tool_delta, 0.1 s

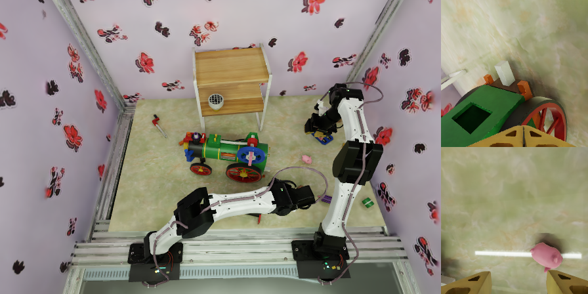R 370 825 572, -26 96 9, 96 27 -12, 35. L 179 844 343, 5 75 66, -45 61 -65, 0. Camera 961, -2 85 53, 100 2 0

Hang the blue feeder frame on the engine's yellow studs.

R522529502491502470501 L500500500500500500500
